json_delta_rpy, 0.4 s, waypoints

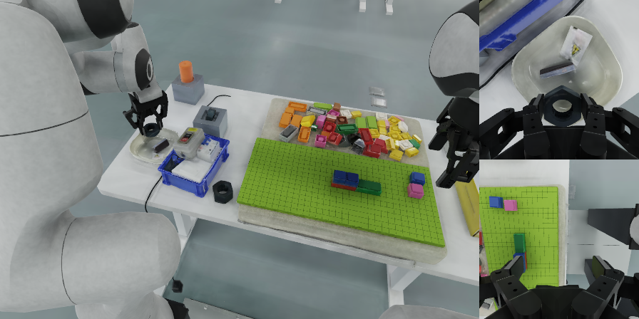R 332 -247 267, 1 1 -100, -100 -1 -1, 85. L 521 469 24, -1 1 -100, -76 64 2, 44. Camera -115 2 679, 65 18 -74, 26 -96 0

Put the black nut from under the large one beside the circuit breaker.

{"left": {"position": {"x": -3.8, "y": -1.4, "z": 4.6}, "rotation": {"roll": -0.2, "pitch": -0.4, "yaw": -0.2}, "grip": 0.05}}
